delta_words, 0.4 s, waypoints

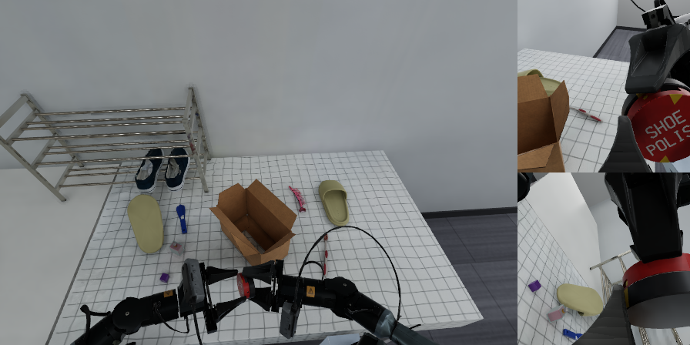R -21 612 204, -99 3 15, 3 -91 41, 61. L -45 603 192, 93 21 32, 33 -2 -95, 56. Camera 926, 1 74 67, 100 -1 0

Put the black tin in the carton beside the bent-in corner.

R down 4 near 1 tipnear 3 close 41 L down 1 tipaway 3 cw 1 tipleft 1 close 41
